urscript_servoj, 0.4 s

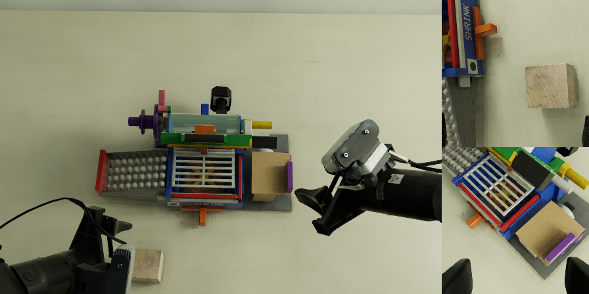R joints 11 62 -49 34 57 -48, 231 -159 239, 37 53 -76, 73 -68 -12, 63. L joints -53 50 -27 -1 38 54, 134 131 155, 36 -43 -83, -88 12 -45, 91. Camera 3 2 849, 42 -3 -91, 0 -100 4
servoj([0.1895, 1.0765, -0.8608, 0.5966, 0.9919, -0.8443]) # right
rq_move(95) # right
servoj([-0.9280, 0.8670, -0.4726, -0.0094, 0.6629, 0.9343]) # left
rq_move(22) # left

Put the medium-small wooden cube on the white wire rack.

servoj([-0.0488, 1.0911, -0.7181, 0.9087, 1.0173, -0.9655]) # right
rq_move(26) # right
servoj([-1.1043, 0.9861, -0.4962, 0.1751, 0.7267, 0.9799]) # left
rq_move(40) # left
